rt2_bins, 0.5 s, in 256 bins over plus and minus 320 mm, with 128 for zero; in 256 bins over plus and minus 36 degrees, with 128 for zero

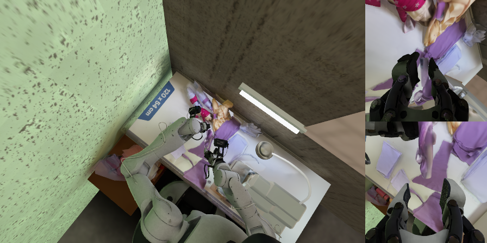R 353 209 147, 36 50 -79, 40 -85 -35, 53. L 461 295 101, 39 -32 -86, 58 -64 50, 14. Camera 218 303 1330, 15 10 -98, 57 -82 0

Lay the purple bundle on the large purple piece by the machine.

0 132 134 117 128 127 128 145 128 128 128 128 128 128 255
